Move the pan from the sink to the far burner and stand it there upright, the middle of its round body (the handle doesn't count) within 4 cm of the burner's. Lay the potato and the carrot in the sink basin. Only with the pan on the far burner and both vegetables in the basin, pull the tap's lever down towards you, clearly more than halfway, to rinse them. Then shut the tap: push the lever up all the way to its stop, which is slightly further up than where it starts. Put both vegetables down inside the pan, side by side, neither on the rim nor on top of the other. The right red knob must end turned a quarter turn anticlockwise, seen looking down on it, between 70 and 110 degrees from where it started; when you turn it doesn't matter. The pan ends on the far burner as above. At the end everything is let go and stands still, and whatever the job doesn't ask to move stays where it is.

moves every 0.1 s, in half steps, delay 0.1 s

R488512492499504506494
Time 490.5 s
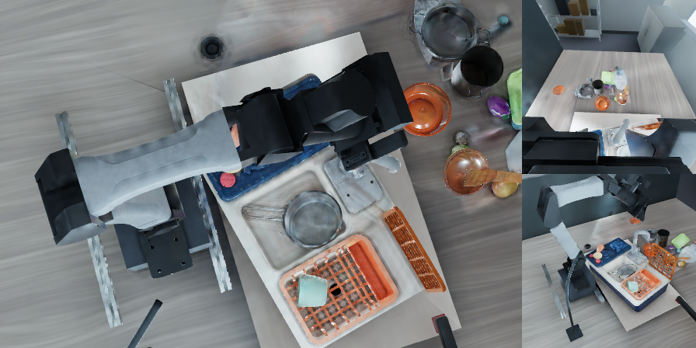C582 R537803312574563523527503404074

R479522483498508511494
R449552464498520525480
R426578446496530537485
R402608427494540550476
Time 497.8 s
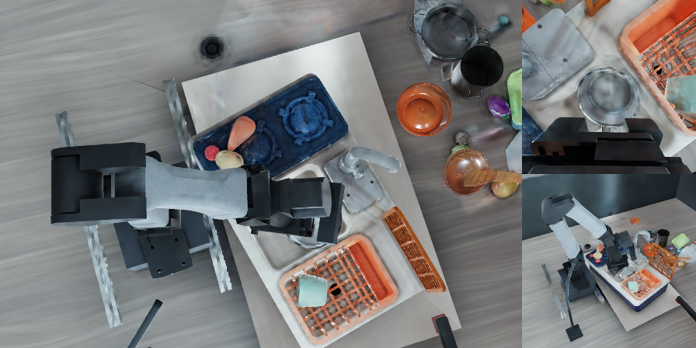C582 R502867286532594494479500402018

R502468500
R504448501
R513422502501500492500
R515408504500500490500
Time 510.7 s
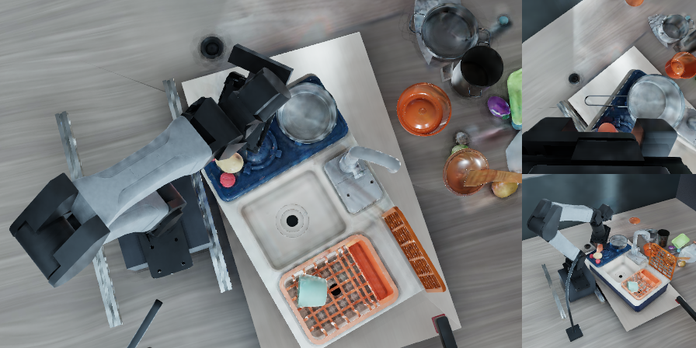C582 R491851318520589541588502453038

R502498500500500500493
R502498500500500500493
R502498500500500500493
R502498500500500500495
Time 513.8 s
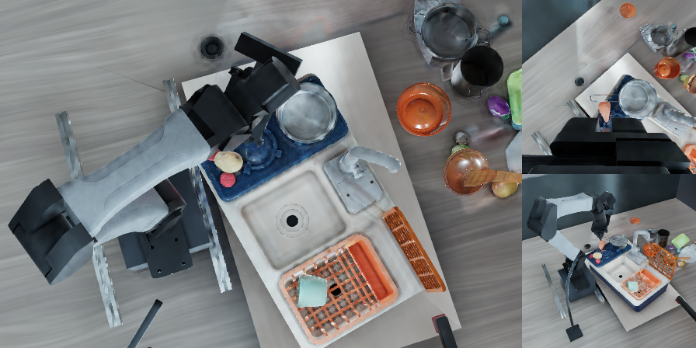C582 R492835318519590540587504450000

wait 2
R500502502504498497509
R500506502509498494509
R501516506521494490529
R493528507528490487521
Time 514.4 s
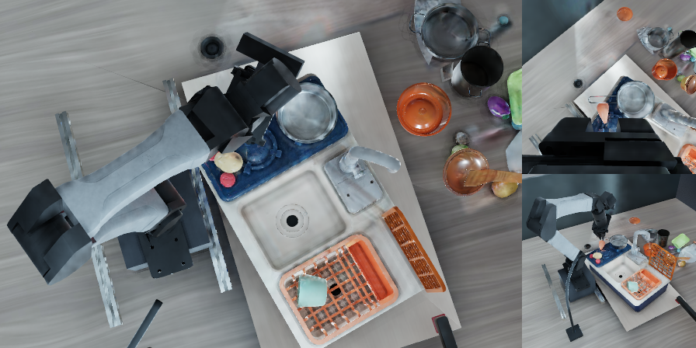C582 R494835318522588542586503449015

R485536509532484486528
R482534511533482488515
R482528511527480491508
R482524513525480492500
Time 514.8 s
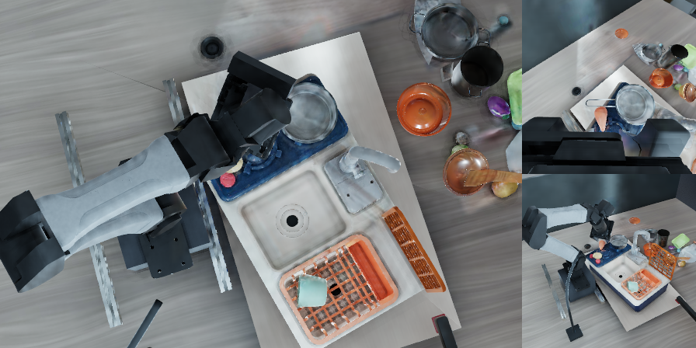C582 R494841318529576557587503451048

R484522515523482492500
R484522513523484492500
R486520513519484493500
R486518511517484495500
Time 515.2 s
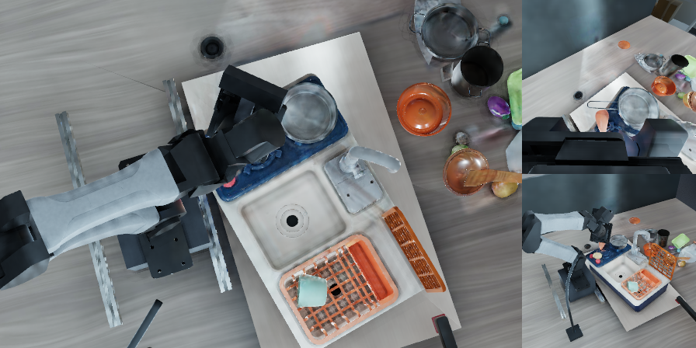C582 R494843319531568567589504455048

R486516511515486493500
R485512509511488496500
R487510508506490497500
R491508506504492499500
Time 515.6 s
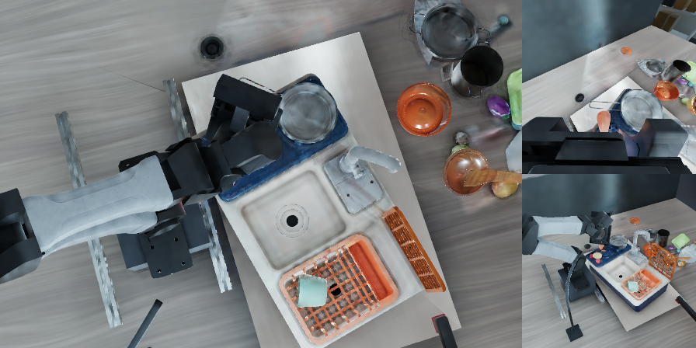C582 R493844320530563571591504458048

R490510504502492500500
R489510504502492500500
R490510504502494500500
R492508501
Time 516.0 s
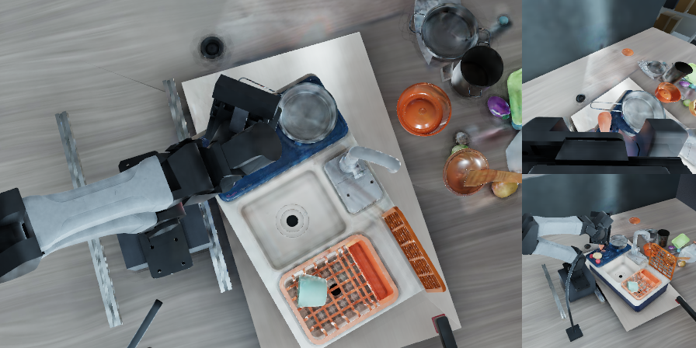C582 R493845320529563572591505459048

R496502501
hold
hold
hold
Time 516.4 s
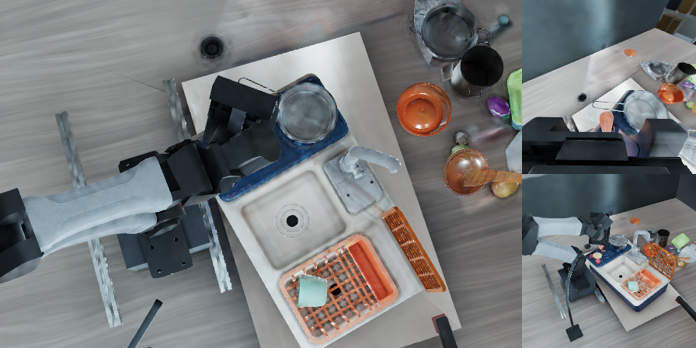C582 R492845321528562573592505461048

hold
R503506506
R504510510
R505516519
R504522522497504505500
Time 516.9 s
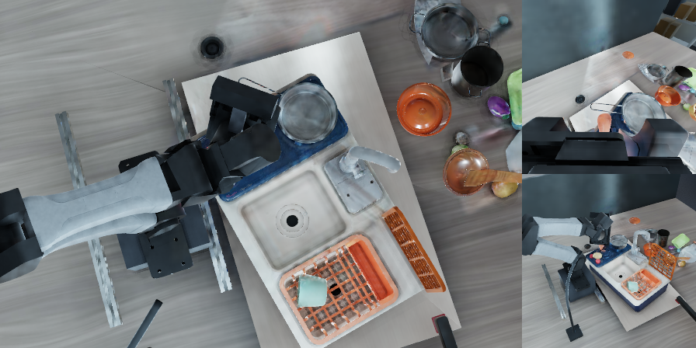C582 R494845322530559575592502462048

R501526518495506507500
R500526512495508509500
R502522510495506507500
R502520510495506507500
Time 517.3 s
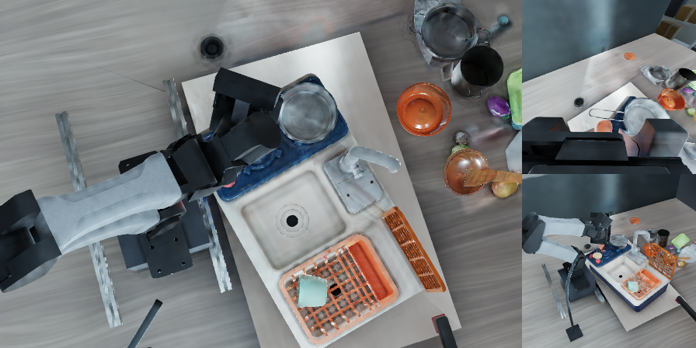C582 R495848325529560575592502462048

R502518510495504505500
R499516508495506505500
R499516506497504505500
R499516504497504505500
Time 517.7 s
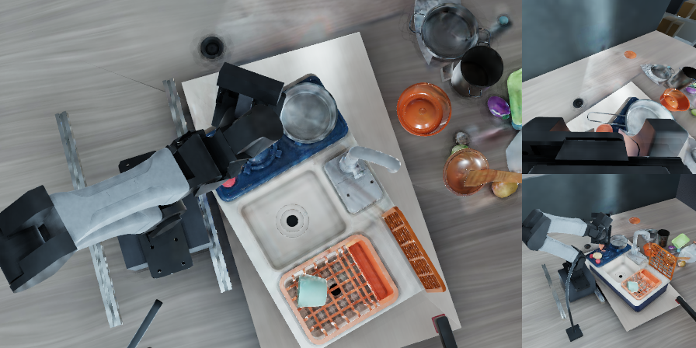C582 R496850327529561574592503462048

R501512504497504505500
R498508502497504505500
R498506500496504503500
R498504500
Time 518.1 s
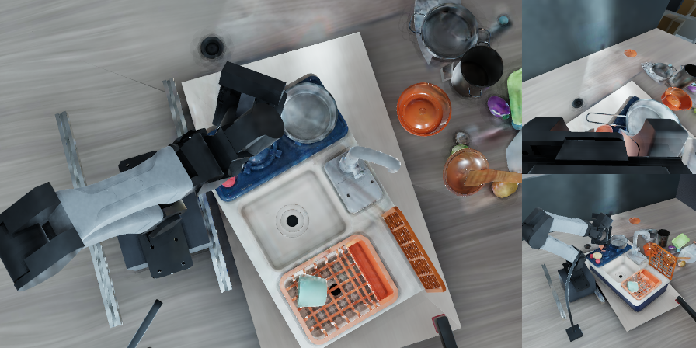C582 R496851328529561574592504461048

R498504500
R498504500
hold
hold
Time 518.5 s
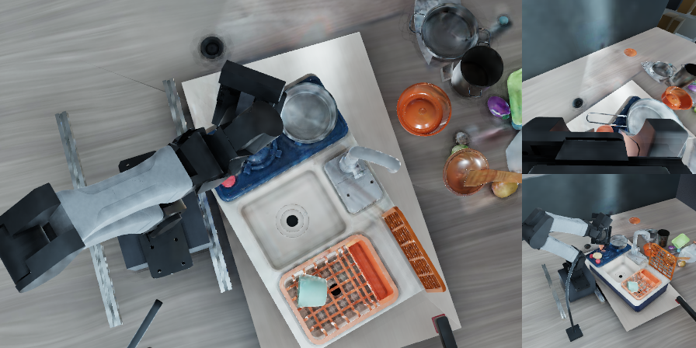C582 R495852328529562573592504460048

hold
hold
hold
R500500502500500500495
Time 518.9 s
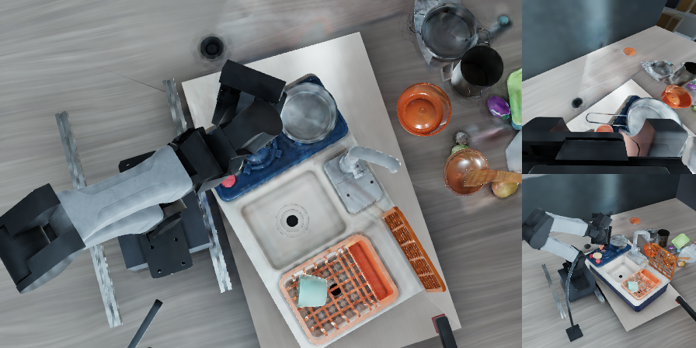C582 R496852328529562572591504459048

R500500502500500500495
R500500500500500502493
R500500500500500502493
R500500500500498500493
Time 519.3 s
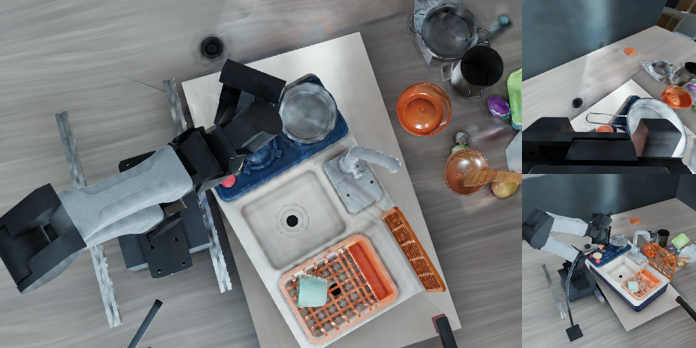C582 R495852328529563572591504459036

R500498500500500500493
R500498500500500500493
R500498500500500500493
R500498500500500500493
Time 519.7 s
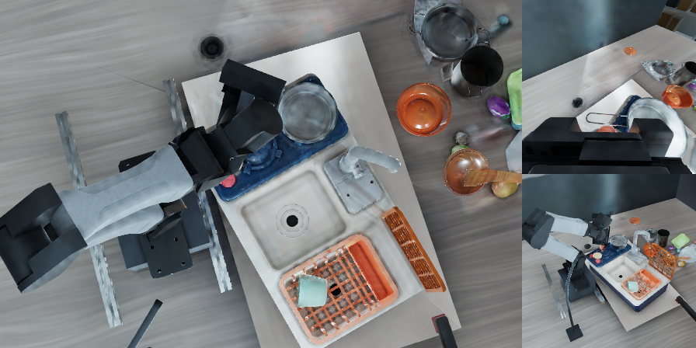C582 R495852328529563572591504459029

R500498500500500500495
R500498500500500500493
R500498500500500500507
hold
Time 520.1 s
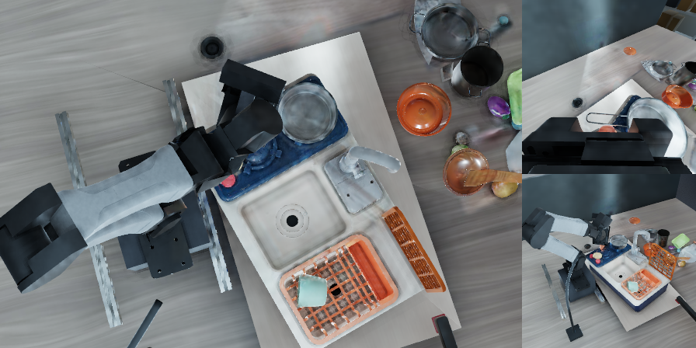C582 R495852328529563572591504459028

hold
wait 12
R502494498
R499490496
R499482492
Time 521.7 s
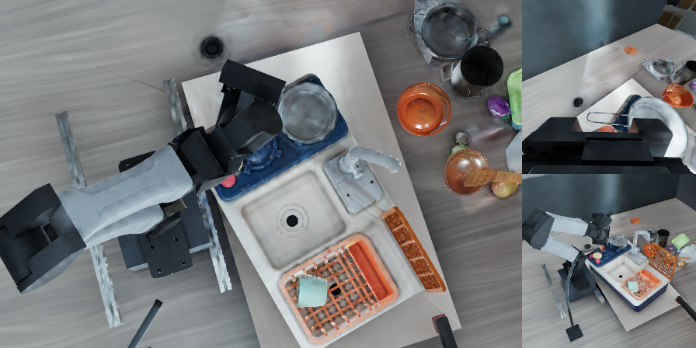C582 R494852327528564572591505459028

R500472488
R504456489505498493500
R509440492507496491500
R512418500508496488500
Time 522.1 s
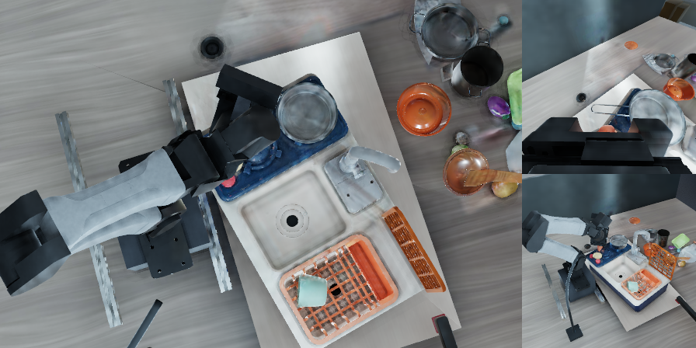C582 R492849323527566570590508458028

R515408506508496488500
R519412505508498488500
R520424501506500489500
R529452481503510493500
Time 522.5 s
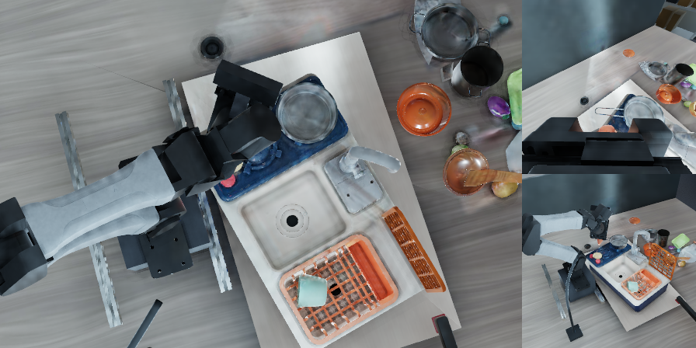C582 R493837323528565571590507458028

R538470463501520496500
R550484439497530496500
R559490427496536499500
R567492416494542499500
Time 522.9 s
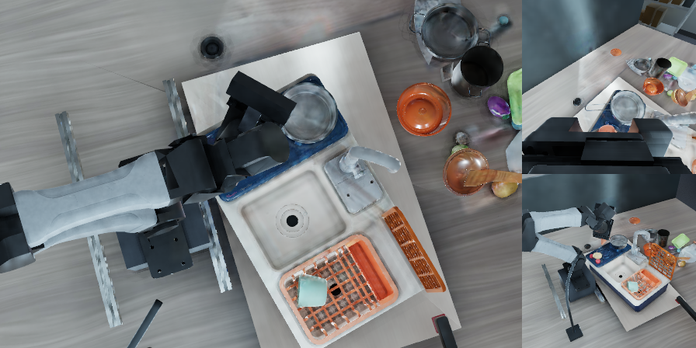C582 R499834313540566563581507442028

R570494409494544499500
R567494407492544499500
R567494407492544499500
R564494412490542500500
